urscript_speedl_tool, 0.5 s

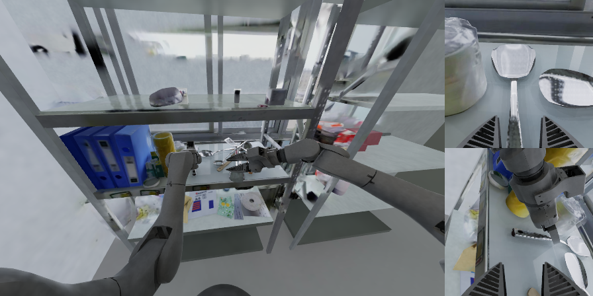R 38 387 501, -78 49 39, 4 -59 81, 41. L -191 487 700, -16 56 82, 98 0 19, 44. Base. Camera 541, 0 50 87, 100 -1 0

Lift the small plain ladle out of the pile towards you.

speedl(in_tool([0.000, 0.000, 0.000, 0.00, 0.00, 0.00]), a=5) # right
rq_move(165) # right
speedl(in_tool([0.019, 0.011, -0.020, -0.01, 0.00, -0.01]), a=5) # left
rq_move(156) # left
set_base([0.000, 0.000, 0.000])
